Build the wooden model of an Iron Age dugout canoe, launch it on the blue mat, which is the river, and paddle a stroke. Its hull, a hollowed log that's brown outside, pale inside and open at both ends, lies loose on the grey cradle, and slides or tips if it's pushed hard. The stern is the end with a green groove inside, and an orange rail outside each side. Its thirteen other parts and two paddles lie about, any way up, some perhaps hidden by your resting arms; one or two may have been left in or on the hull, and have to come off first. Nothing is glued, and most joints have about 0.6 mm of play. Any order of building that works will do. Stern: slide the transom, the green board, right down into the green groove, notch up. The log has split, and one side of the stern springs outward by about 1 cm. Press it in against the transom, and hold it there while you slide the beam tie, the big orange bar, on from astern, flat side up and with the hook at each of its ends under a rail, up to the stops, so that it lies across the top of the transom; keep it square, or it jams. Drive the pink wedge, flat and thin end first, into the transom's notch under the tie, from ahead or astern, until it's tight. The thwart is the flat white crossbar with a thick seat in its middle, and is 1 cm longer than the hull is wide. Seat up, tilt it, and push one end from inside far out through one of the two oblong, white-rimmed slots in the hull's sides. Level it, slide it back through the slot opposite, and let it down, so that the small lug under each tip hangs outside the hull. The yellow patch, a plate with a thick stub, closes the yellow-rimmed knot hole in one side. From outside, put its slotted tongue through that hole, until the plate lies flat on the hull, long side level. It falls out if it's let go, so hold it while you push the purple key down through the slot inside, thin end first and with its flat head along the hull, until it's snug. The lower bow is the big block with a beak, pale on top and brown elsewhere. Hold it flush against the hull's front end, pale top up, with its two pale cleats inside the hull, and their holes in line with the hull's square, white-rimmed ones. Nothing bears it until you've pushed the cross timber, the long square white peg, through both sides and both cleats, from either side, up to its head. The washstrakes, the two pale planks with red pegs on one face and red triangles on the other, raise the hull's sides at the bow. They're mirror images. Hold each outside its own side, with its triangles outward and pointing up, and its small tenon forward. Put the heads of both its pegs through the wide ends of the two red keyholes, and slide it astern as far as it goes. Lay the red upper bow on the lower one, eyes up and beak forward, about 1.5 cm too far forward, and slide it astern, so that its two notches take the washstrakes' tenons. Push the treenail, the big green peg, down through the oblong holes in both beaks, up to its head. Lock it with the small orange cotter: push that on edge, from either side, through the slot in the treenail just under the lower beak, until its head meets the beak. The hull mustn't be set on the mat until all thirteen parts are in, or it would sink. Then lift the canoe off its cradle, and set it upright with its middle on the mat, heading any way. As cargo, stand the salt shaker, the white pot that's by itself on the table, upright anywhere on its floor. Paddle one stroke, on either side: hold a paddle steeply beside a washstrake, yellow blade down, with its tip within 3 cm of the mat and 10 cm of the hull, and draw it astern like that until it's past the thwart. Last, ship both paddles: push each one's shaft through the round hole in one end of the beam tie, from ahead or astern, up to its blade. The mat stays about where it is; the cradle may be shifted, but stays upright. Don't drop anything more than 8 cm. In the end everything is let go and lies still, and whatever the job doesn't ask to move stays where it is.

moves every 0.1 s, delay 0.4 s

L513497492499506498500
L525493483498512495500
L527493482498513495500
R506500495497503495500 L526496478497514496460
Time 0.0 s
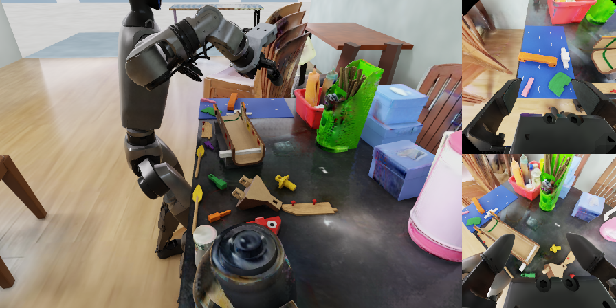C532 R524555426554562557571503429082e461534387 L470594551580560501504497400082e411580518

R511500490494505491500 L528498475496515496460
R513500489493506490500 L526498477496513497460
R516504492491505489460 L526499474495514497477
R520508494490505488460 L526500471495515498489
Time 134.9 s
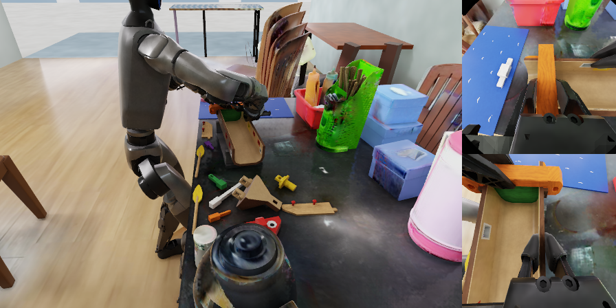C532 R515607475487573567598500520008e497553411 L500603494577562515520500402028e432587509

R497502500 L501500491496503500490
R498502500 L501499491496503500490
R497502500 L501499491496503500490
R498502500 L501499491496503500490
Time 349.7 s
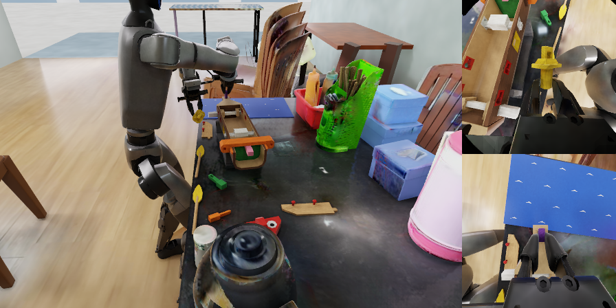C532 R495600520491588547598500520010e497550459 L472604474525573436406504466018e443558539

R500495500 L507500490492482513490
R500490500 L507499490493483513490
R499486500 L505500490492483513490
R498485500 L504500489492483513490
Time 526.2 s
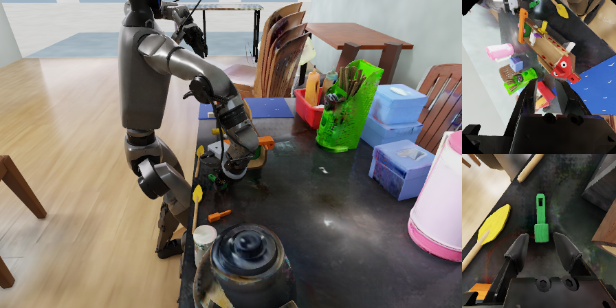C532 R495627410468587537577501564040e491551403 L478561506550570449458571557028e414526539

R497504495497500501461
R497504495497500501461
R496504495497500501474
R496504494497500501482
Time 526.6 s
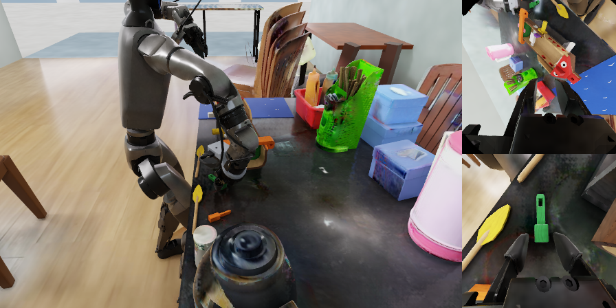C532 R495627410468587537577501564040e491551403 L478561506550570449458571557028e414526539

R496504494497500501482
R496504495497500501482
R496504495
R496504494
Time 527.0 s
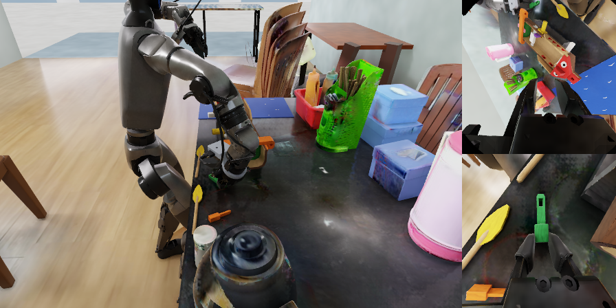C532 R495627410468587537577500564020e491551403 L478561506550570449458571557028e414526539

R496504494
R496504494
R496504494
R496504494
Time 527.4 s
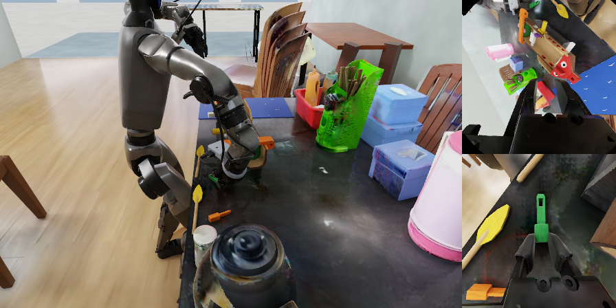C532 R495627410468587537576501565020e491551403 L478561506550570449458571557028e414526539

R496504494
R496503495
R497503496
R496491489
R496478481
R484461487504504503490
R473452497509508506490
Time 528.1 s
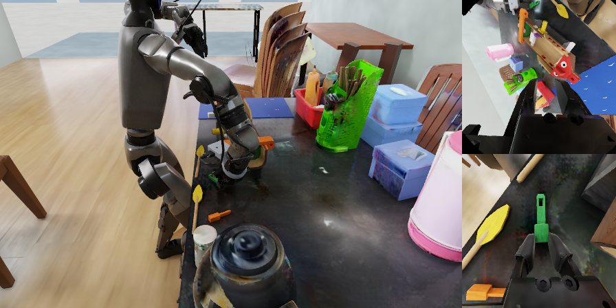C532 R495627410468587537577501564020e491550402 L478561506550570449458571557028e414526539

R468450516514509508490
R469453529517507508490
R477459543519505506490
R483463549519504506490
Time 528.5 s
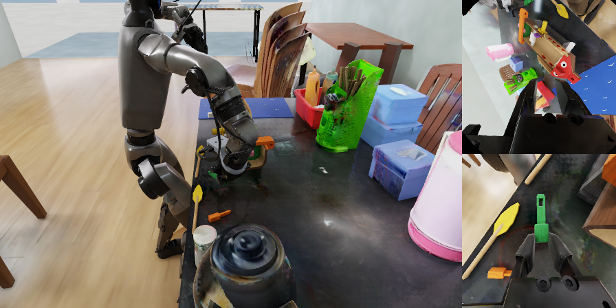C532 R494618406470587539579500562020e488544400 L478561506550570449458571557028e414526539

R492472551517503506490
R499478547514504505490
R502482542512504504490
R504484541510505505490
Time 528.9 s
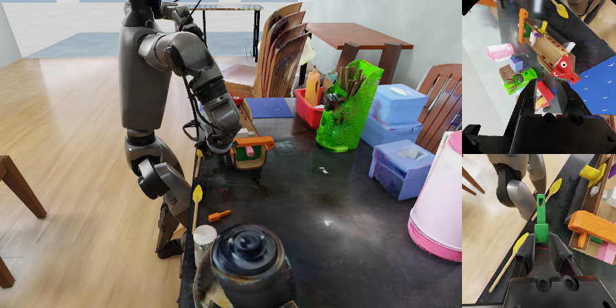C532 R485602414467577555583495556020e480532395 L478561506550570449458571557028e414526539

R504485543510504507490
R505486542509505508490
R504486543508505510490
R505486543507505512490
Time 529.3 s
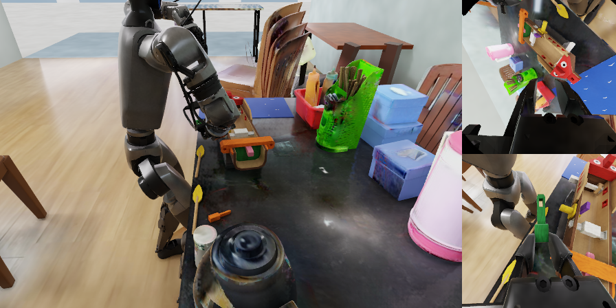C532 R483596428465566566585492552020e477529394 L478561506550570449458571557028e414526539

R504486542507505512490
R503486542506506513490
R502485543506506514490
R501485541505505514490
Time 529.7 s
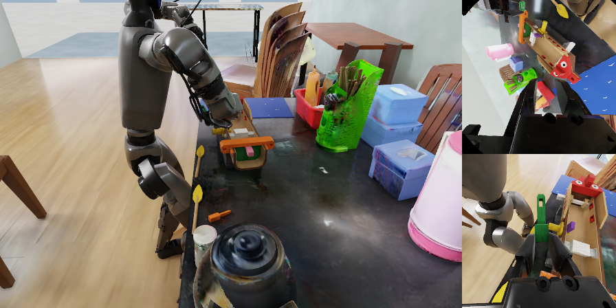C532 R485591443463555574588496547020e479530395 L478561506550570449458571557028e414526539

R501486541504505514490
R500486542503505513490
R499486542502505513490
R499486543501505511490
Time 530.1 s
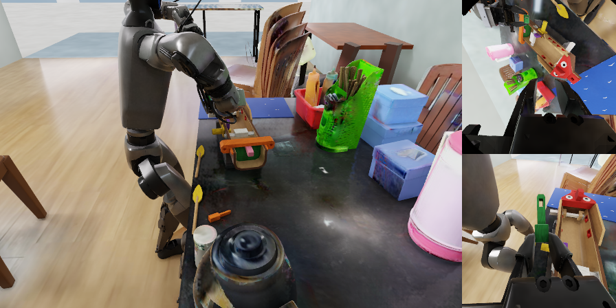C532 R486587457459545579590507542020e484532397 L478561506550570449458571557028e414526539

R498487543501505510490e516510515
R498488540501504508490e515510515
R499488528501503505490
R500487525502502501490
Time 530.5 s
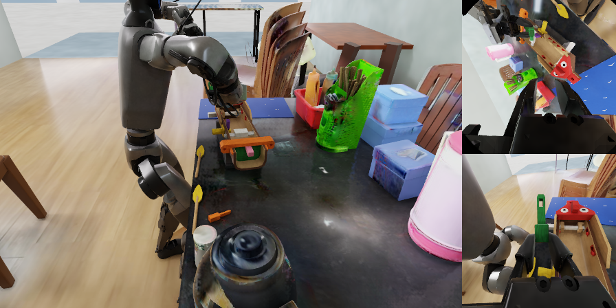C532 R486584470458537583591519537020e490535402 L478561506550570449458571557028e414526539

R499488522502503501490
R497488522503502501490
R497489519502502501490
R497490516
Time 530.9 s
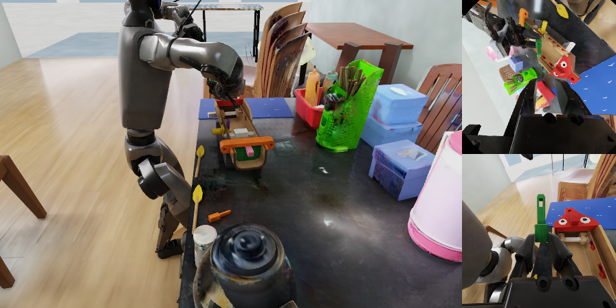C532 R485582481459535584590528533020e495538406 L478561506550570449458571557028e414526539

R497490514502500501490
R498491513
R498491512503501500490
R499491512
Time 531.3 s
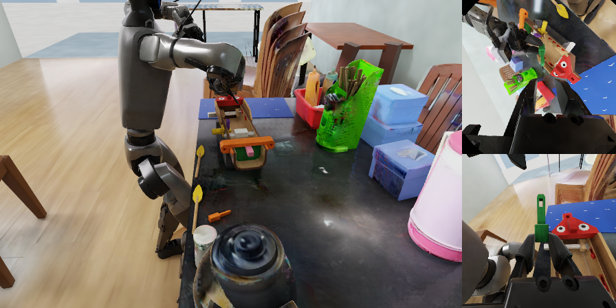C532 R485581487462534586591529529020e498538410 L478561506550570449458571557028e414526539

R498490511
R497490509
R498491506
R498492504
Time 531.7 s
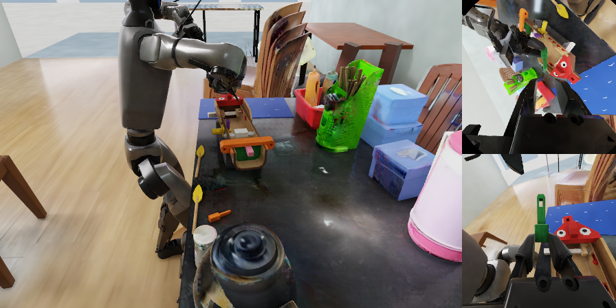C532 R485580490463534586591530528020e499539412 L478561506550570449458571557028e414526539

R497492504
R498492504
R498492504
R497492504
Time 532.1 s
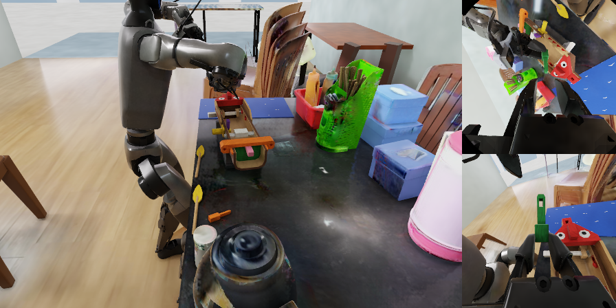C532 R485580492463534587592530527020e500539413 L478561506550570449458571557028e414526539

R497492504
R497492504
R497492504
R497492504
R498494503
R499496502
R499498501
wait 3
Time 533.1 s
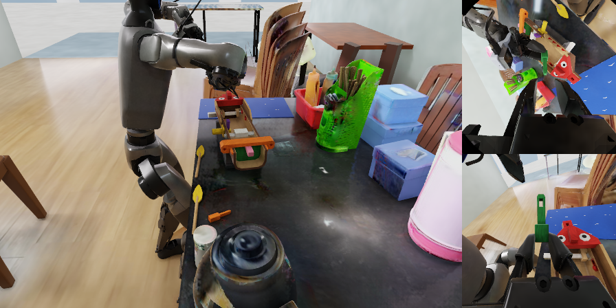C532 R485578493463532587591529528020e500539413 L478561506550570449458571557028e414526539

hold
L503505497
L506510493
L509514491499500499500
L510514491
L510514491
L510514491500499499500
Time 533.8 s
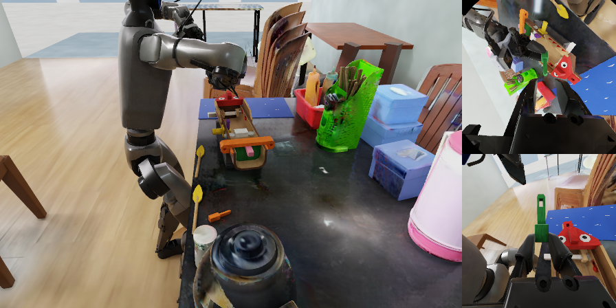C532 R484578493463532587591529529020e500539413 L478562505550570448459571557028e415527539

L507510495
L506508496
L505507496
L505507495500499499500
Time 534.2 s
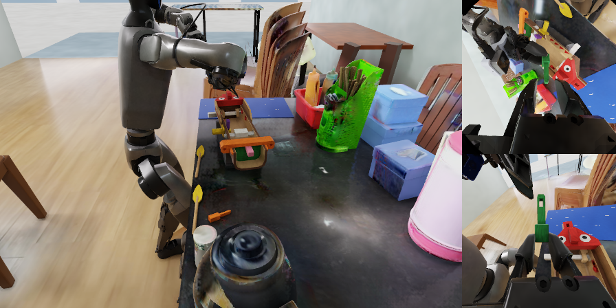C532 R484578493463532587591529529020e500539413 L482567501550569447459572556028e419528541

L505506497
L505506497
L504506496
L503505497
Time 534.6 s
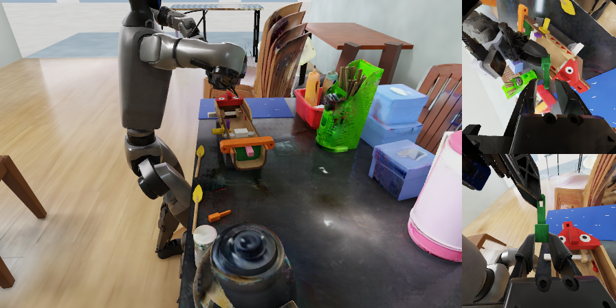C532 R484578493463532587591529529020e500539413 L484570499551568448459573555028e423529542

L502503498
L502502498
L501502499
hold
